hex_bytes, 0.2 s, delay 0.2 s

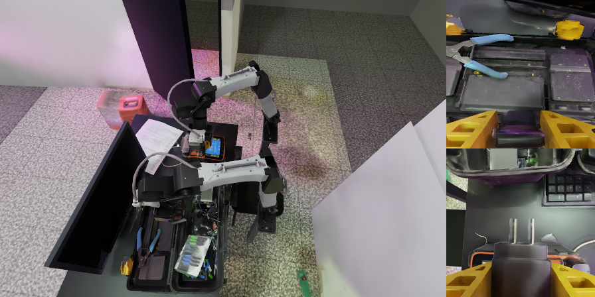R -92 776 479, -2 89 -46, -100 1 6, 38. L -209 739 209, -47 88 -4, -4 3 100, 31. Camera 985, 0 86 52, 100 0 0

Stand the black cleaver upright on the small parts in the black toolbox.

800800800800800800FFF6867A07DD80D88B7BAFFF
